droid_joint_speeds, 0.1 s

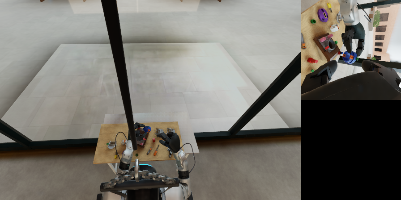R joints -7 -26 -11 -25 -31 -22 0, 285 -99 292, 45 82 -36, 23 28 93, 49, tips -29 48 126, -29 106 124, -58 39 54. L joints -29 -1 -11 -12 -2 38 17, 366 -12 257, 29 -95 7, 90 30 31, 37, tips 15 56 127, 15 98 125, 46 35 50. Camera -75 -17 1056, 66 -4 -75, -5 -100 1

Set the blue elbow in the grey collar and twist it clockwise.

[0.22, 0.61, 0.09, 0.03, -0.42, 0.15, -0.61, 0.42, 0.000, 0.000, 0.000, 0.000, 0.000, 0.000, 0.000, 0.000, 0.000, 0.28, -0.37, -0.13, -0.11, -0.30, -0.27, 0.29, 1.00, 0.000, 0.000, 0.000, 0.000, 0.000, 0.000, 0.000, 0.000, 0.000]
